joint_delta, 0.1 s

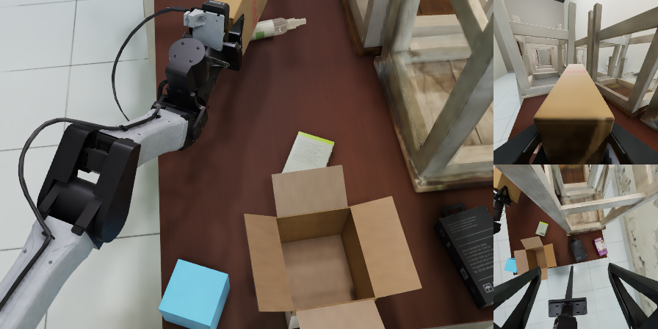R joints -14 78 99 -84 -6 -12, 278 -360 496, 48 0 -88, -1 -100 0, 98. L joints -21 182 141 45 -3 -2, 701 51 189, 95 -30 6, -31 -95 4, 46. Camera 0 -4 850, 51 2 -86, 1 -100 -1

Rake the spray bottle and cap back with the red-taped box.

L501556558451523499454
